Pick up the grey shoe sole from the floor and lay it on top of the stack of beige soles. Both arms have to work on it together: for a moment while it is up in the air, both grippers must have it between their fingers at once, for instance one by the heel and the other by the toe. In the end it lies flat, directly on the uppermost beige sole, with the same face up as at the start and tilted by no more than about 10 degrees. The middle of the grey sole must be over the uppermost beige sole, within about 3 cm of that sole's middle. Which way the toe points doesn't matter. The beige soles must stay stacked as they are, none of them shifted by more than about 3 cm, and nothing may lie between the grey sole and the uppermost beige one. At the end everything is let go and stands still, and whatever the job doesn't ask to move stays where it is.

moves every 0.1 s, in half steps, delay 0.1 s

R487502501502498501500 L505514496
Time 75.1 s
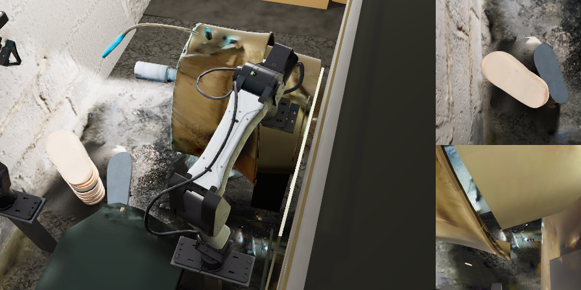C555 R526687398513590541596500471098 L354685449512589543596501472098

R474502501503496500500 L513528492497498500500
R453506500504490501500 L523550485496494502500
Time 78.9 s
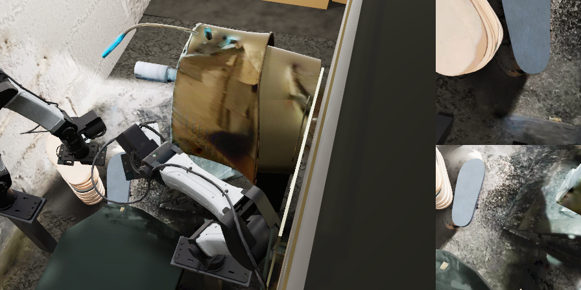C555 R453724394481577561596502527098 L392780424498599515600502499098

R449538505514492505500 L527580483494488501500
R462528507511496505500 L523558489496490499500
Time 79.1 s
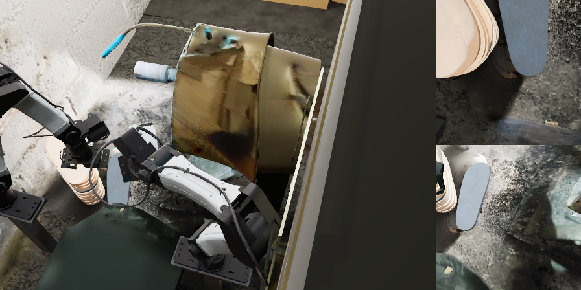C555 R449728393479577561595501531098 L392787421496599512600504500098

R463524510512496507500 L532554496498490496500
R460524511516496509500 L537558500499488494500
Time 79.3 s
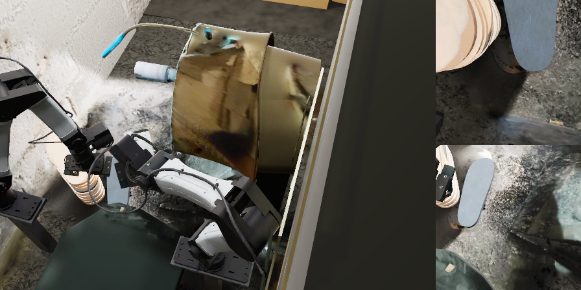C555 R447731393478576562595501533098 L394791420496599511600504502098

R452540505514492508500 L536578492494488498500
R464528506512494507500 L523560489496490499500
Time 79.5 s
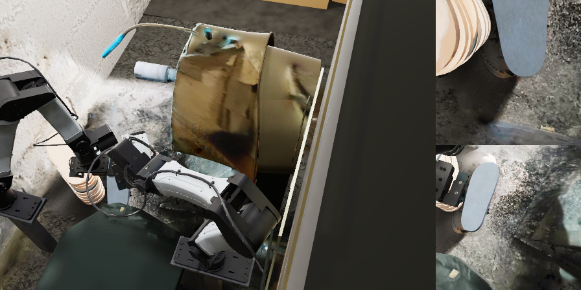C555 R444735392476575562593500536098 L397797420497599510600503504098

R461524509514494508500 L521558488496490499500
R459524509516492509500 L524562490496490499500
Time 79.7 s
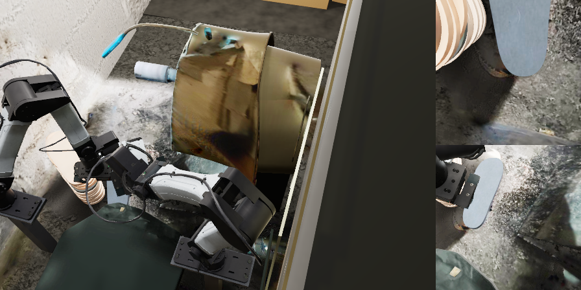C555 R442738392474574563593501537098 L398801419496600508600504506098

R454540506515490506500 L527582487493490500500
R466528505511492505500 L517562487494490501500
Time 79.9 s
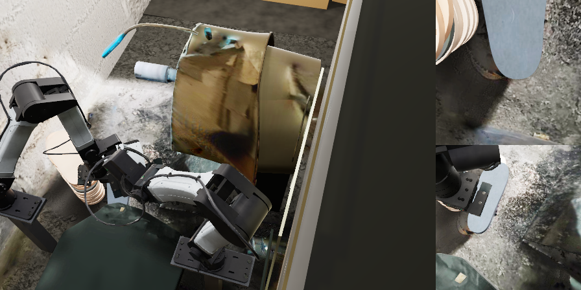C555 R439743391472573563592500540098 L401808419497600507600503507098

R462524507514492508500 L509562487494492501500
R460520508516492509500 L511560491497494500500
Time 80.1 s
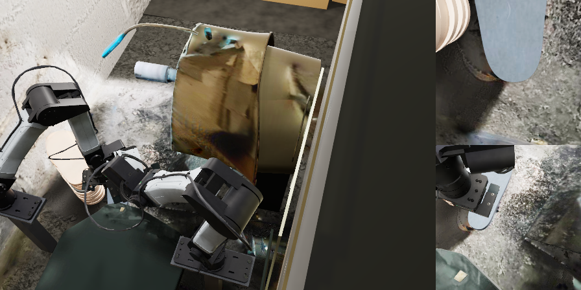C555 R437746391471572563591501542098 L401812418496600506600503509098

R460530503515490506500 L511568491496494502500
R468526504514490505500 L505562486498496503500
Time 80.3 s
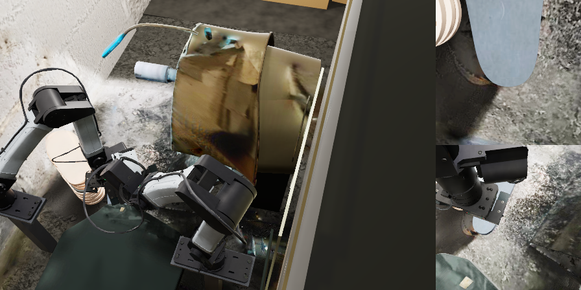C555 R435750391469571563590500544098 L403818418497600505600502509098

R473508510512494507500 L501542488
R476502510511496508500 L500534490
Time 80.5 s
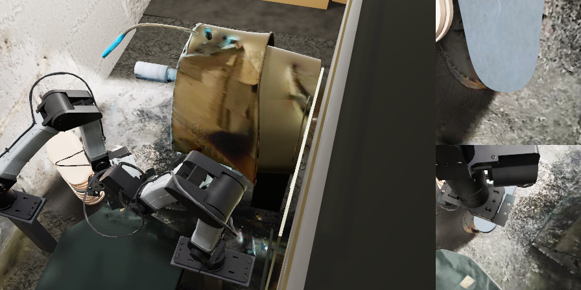C555 R433753391468570563589499546098 L404821417497600505600502510098

R478504506511496505500 L496532492
R482508501509496504500 L493532492
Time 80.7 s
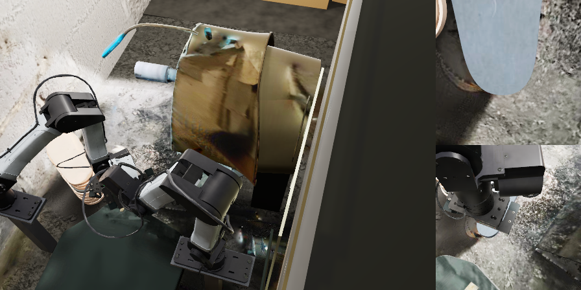C555 R431753391466569564588500547098 L405823418498600506600501510098

R486510502509496501500 L490530490496498505500
R488506503508496503500 L488528489496498505500
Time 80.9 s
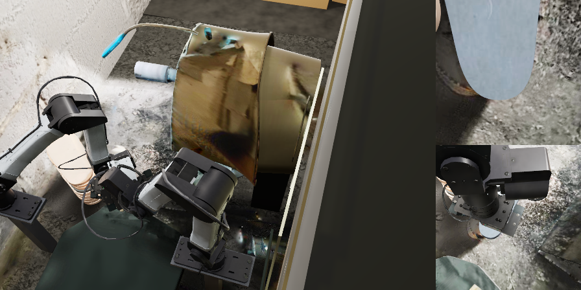C555 R431754391465568564588500548098 L405825418498600506599501510098

R489506505508496503500 L490526490496498505500
R489506502508496503500 L488526489496498505500
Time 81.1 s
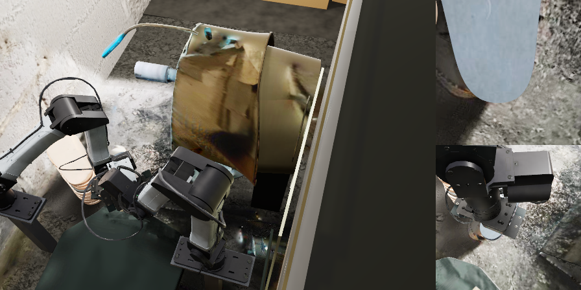C555 R430755391464567565587500548098 L405827418498600506600501510098

R490508500507496500500 L488526489498498506500
R490502500506496502500 L487520491498498506500
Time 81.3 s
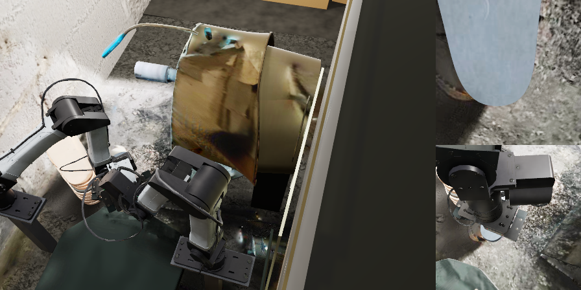C555 R429756391463567565587500549098 L405828418499600506599501510098

R494498501 L487514491498498506500
R496496502 L487508491497498508500
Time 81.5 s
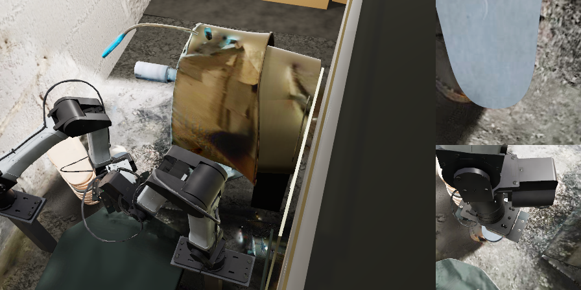C555 R429756391463566565587500550098 L405829418499600506599501510098

L487508491497498508500
L485508489497498508500
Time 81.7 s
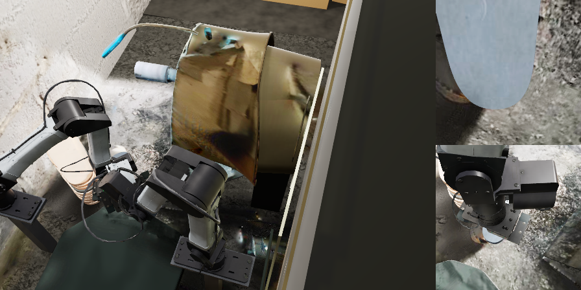C555 R429756391462566565587500550098 L406829418499600506599500510098

L479508487497498508500
L478508486496498509500
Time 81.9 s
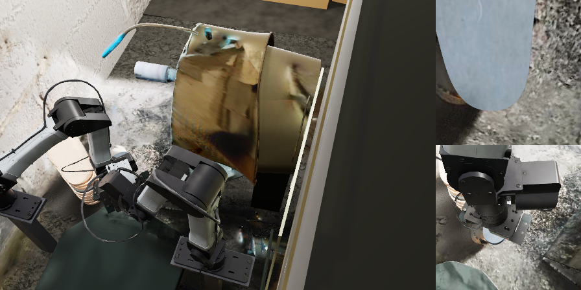C555 R429756391462566565587501550098 L406829418499600506599500510098

L479508485496498509500
L478508486496498509500
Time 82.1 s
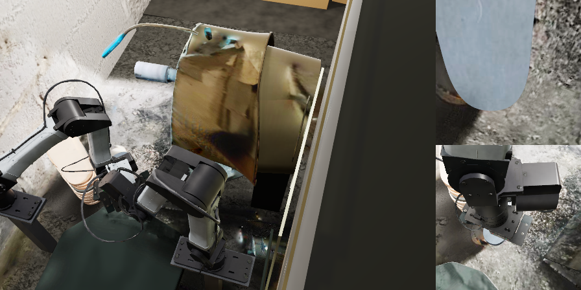C555 R428756391462565565586500550098 L406829418499600506599500510098

L478508486496498509500
L478508486496498509500
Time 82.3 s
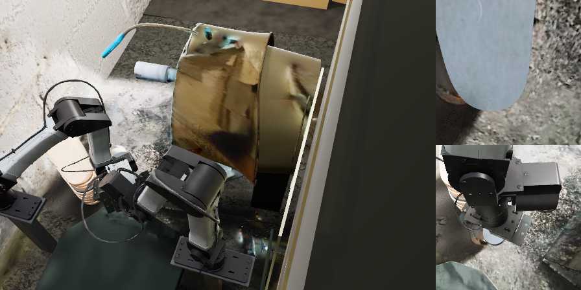C555 R428756391462565565586500550098 L406829418499600506599500510098

L479508485496498509500
L478508486496498509500
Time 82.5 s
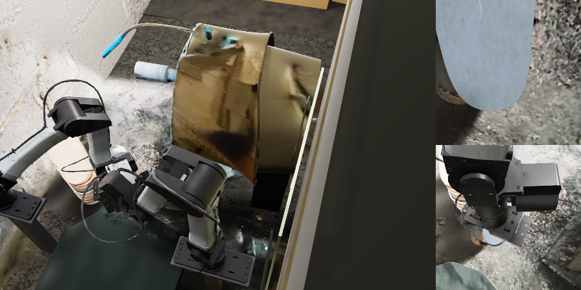C555 R428756391462565566586500550098 L406829418499600506599500510098

L481508486497498508500
L483508490497500508500
